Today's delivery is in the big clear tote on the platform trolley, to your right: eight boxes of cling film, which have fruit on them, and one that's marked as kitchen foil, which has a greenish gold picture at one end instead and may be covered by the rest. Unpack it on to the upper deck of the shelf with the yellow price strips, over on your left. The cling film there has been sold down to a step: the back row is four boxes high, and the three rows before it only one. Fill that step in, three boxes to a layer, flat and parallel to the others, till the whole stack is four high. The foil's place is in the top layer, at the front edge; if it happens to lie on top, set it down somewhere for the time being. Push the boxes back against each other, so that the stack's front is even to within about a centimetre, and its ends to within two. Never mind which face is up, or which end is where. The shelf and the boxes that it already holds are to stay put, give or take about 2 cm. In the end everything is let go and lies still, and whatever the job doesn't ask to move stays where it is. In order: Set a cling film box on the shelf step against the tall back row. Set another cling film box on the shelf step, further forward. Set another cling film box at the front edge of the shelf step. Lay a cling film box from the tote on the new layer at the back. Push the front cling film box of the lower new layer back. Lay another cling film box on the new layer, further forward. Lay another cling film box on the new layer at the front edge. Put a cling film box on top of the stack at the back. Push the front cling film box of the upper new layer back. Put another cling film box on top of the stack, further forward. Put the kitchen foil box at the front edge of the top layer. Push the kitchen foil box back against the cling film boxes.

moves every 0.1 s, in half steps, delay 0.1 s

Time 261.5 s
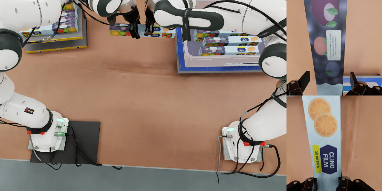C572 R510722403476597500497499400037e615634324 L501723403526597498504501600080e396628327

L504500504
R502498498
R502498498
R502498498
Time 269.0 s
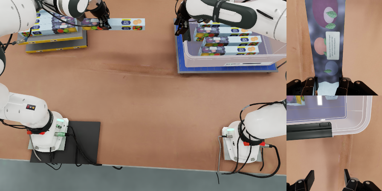C572 R549716402476597496499496400062e628623305 L461727417525596511497490599037e387622314

R584502496 L422510512506496500490
R588502494 L420510512506496498490
R590502492502502498500 L420510512506496498490
R600502491 L411510516506494498490
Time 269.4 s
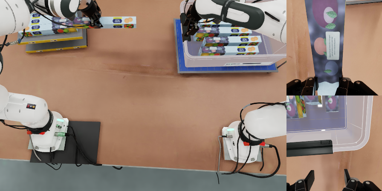C572 R561718401477597496500495400062e630622301 L450728421525596514496487599037e385621311

R584500494 L424508512506494500490
R588500492 L422510512506494498490
R590500490502500498500 L420510512506494498490
R600502487 L411512514506494498490
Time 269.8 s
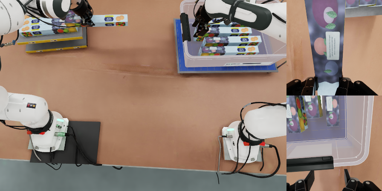C572 R573720402477597496500496400062e632621297 L439729425524595517494484598037e384621310

R582498488 L426510512506496500490
R586498488500500498500 L424510512506496500490
R587498486 L423510514506496498490
R598500487 L413510516508494498490
